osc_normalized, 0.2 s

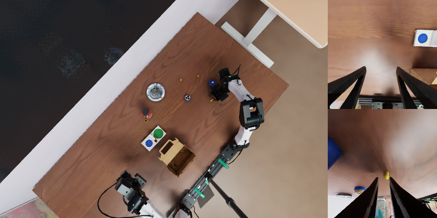R 297 -397 28, 8 36 -93, -98 20 0, 24. L 327 284 183, 25 1 -97, -1 -100 -1, 62. Camera 358 -5 1345, 10 -9 -99, -75 -66 -1

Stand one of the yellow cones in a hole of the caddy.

[0.000, 0.000, -0.031, 0.001, 0.001, -0.016, 0.51, 0.000, 0.000, 0.000, 0.000, 0.000, 0.000, -0.28]
